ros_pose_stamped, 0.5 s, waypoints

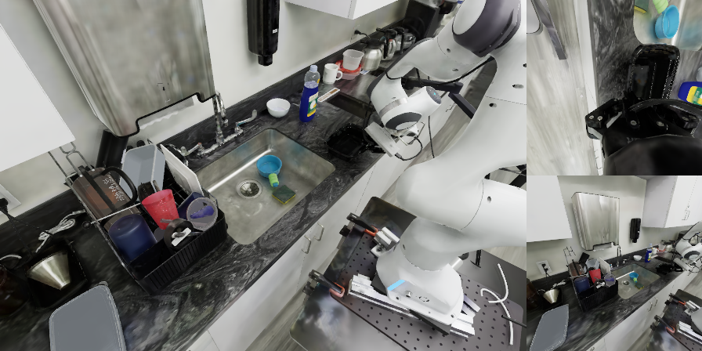R 301 -432 42, 42 -6 -91, 90 -12 43, 11. Camera 123 495 782, 41 -54 -73, -80 -60 0
pose: {position: {x: 0.3014, y: -0.4322, z: 0.0420}, orientation: {x: 0.735, y: 0.642, z: 0.143, w: 0.164}}
gripper: {position: 0.0109}

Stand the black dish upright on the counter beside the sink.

pose: {position: {x: 0.3014, y: -0.4322, z: 0.0420}, orientation: {x: 0.735, y: 0.641, z: 0.145, w: 0.166}}
gripper: {position: 0.0366}
